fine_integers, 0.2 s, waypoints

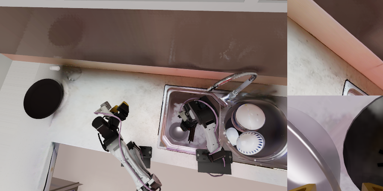R 186 -84 45, -21 26 -94, 56 -76 -34, 32. L 232 282 464, 92 -12 -38, 16 -76 63, 68. Camera 2 -2 1373, 30 17 -94, 6 -99 -16
18634,-8353,4498,-26715,-8893,1668,3166,23220,28244,46408,21694,6890,13839,6771

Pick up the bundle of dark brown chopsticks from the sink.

19600,-9076,8563,-26755,-8498,1505,3256,23229,28245,46432,21681,6863,13845,6692
